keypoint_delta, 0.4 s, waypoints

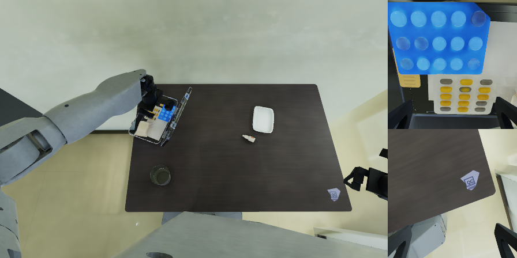R 527 621 55, 3 100 8, 92 0 -38, 89. L -184 794 418, 0 100 0, -32 0 -95, 88. Base. Head 8 69. Camera 826, 0 93 37, 100 0 0

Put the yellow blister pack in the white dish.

R500500500500500500500500500 L504502495498501495503501503 B500500500
